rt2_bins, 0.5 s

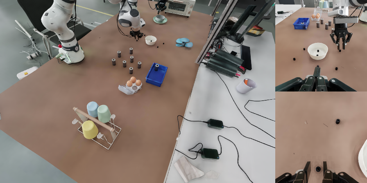R 325 14 33, -11 48 -87, 97 22 0, 30. L 421 308 200, 8 -86 -50, -100 -9 0, 0. Camera 832 -1083 769, -21 54 -82, 89 45 6

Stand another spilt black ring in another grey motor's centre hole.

0 128 128 122 128 128 128 170 128 128 128 128 128 128 254
